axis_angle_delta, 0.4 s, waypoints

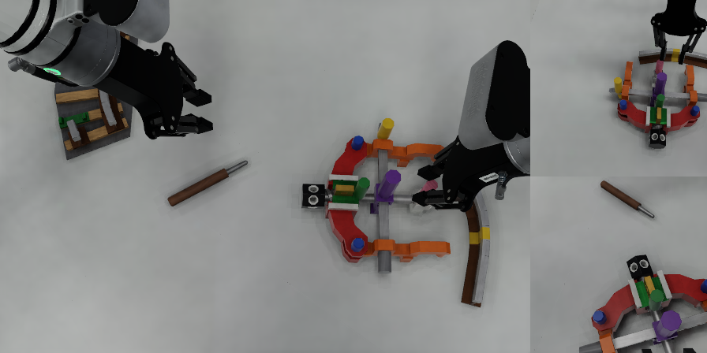R 349 -176 129, 5 43 -90, 95 -29 -9, 28. L 383 79 252, 7 -50 -86, -100 -6 -5, 23. Camera 110 14 790, 35 0 -93, 0 -100 0

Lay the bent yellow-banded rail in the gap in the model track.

right position: -2.1 -3.4 -0.5; rotation: -0.26 0.19 -0.95 25.3; gripper: 2.7
left position: 0.0 0.0 0.0; rotation: -0.32 0.32 0.89 0.1; gripper: 2.3
